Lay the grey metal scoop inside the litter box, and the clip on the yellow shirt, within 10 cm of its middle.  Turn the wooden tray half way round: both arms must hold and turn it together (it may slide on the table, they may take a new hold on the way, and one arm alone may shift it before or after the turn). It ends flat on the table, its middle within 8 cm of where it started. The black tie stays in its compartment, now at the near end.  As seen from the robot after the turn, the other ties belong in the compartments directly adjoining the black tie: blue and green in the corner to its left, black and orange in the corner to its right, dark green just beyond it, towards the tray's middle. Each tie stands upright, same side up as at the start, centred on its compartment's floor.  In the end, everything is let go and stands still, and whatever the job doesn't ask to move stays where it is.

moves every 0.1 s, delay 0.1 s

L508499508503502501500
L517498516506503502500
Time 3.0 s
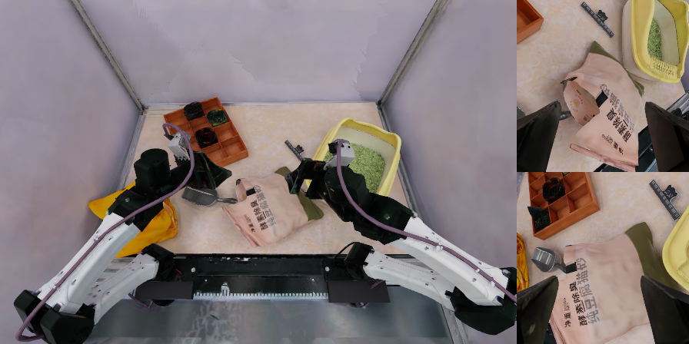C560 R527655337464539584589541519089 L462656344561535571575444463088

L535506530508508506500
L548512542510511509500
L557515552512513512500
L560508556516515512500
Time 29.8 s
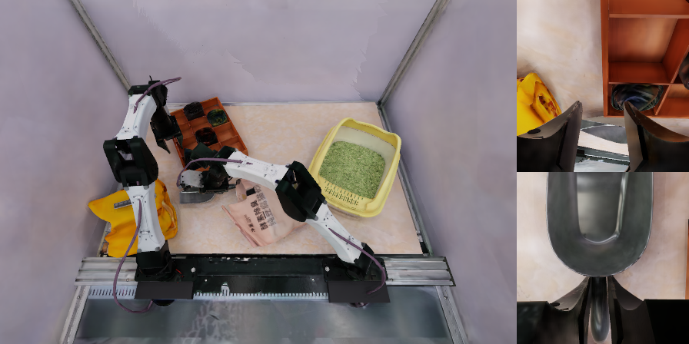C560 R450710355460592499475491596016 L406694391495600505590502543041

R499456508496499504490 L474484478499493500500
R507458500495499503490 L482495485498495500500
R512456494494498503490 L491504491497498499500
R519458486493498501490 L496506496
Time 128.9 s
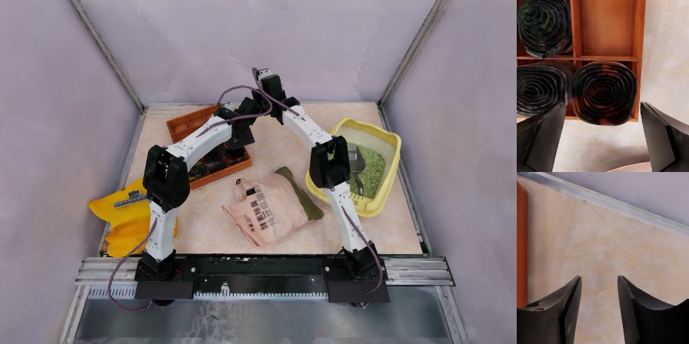C560 R498688439469554578592497539038 L464689391470580552590506542077

L469439483
L473449491504500498500
L478462495504500498500
L485476497
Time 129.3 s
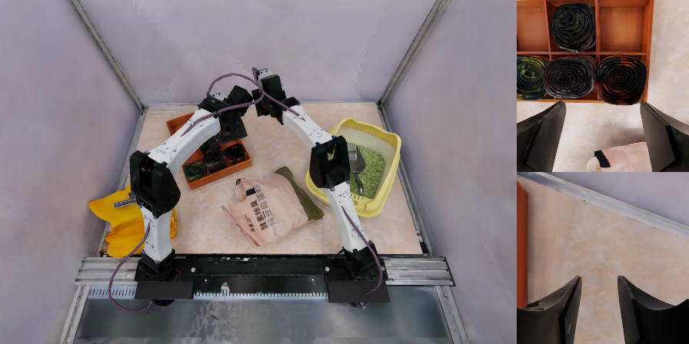C560 R498688439469554578592497539038 L459675388471580553591505542077

L490485497
L491488498
L491488498
L491488499
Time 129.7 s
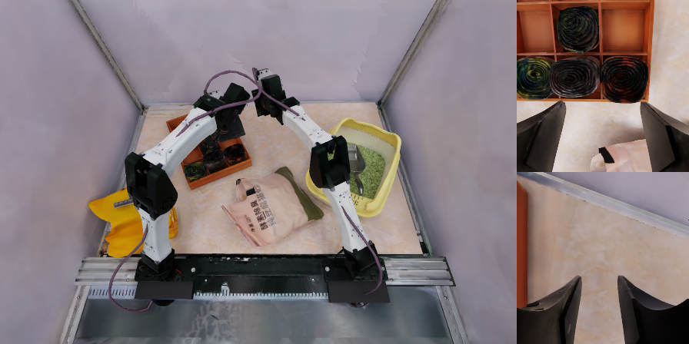C560 R498688439469554578592497539038 L458673387472580553591505541077

L491488499
L492488499
L494491499
L497496498
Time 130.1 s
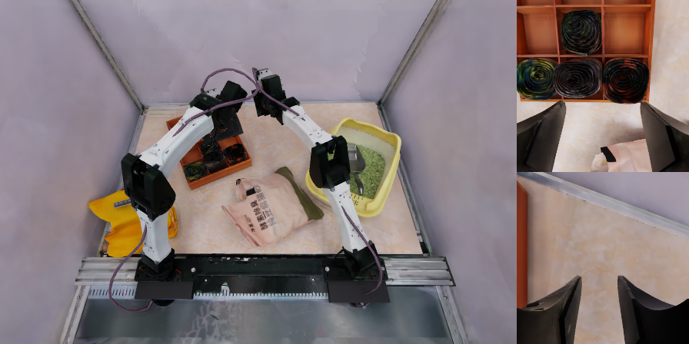C560 R498688439469554578592497539038 L456670387472579554591504542077

L500502499
L500506499
L500506499
L500506499
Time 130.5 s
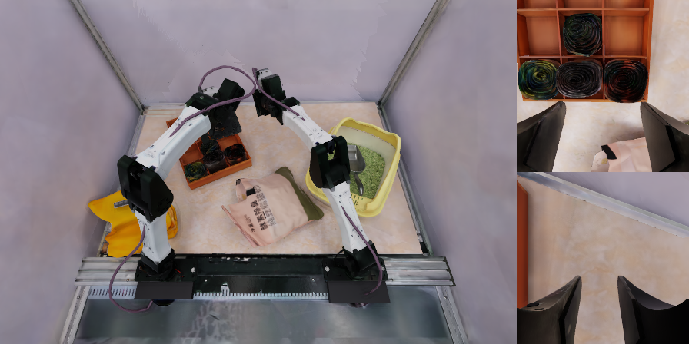C560 R498688439469554578592497539038 L456669387472579555591503542077

L500505500
L501504500
L501503500
L501503500
L501503501
L501503501
L501503501
L501503501
L501503500
L501503501
L501502501
L501502501
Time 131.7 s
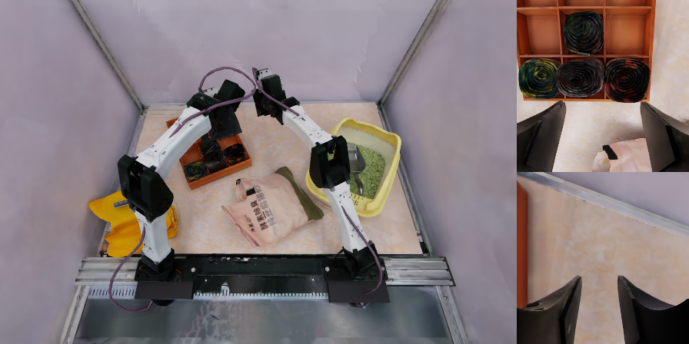C560 R498688439469554578592497539038 L456670387472579554591503542077

hold
hold
L500498500
L500498500
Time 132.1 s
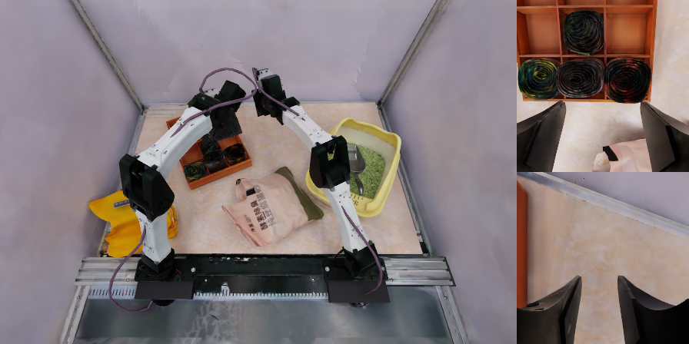C560 R498688439469554578592497539038 L456670387472579554591504542077

done
